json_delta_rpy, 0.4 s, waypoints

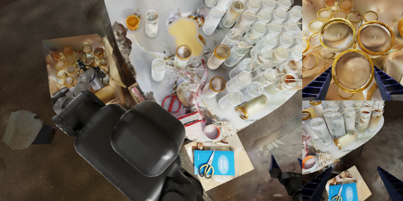R 352 -511 222, 71 40 -58, 51 -86 4, 103. L 176 613 -246, 13 62 -77, 98 -21 0, 82. Camera 60 -39 1023, 17 14 -98, 62 -79 0

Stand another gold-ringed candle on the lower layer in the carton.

{"left": {"position": {"x": 18.7, "y": -59.9, "z": 112.0}, "rotation": {"roll": -2.7, "pitch": 0.4, "yaw": -2.3}, "grip": 0.81}}
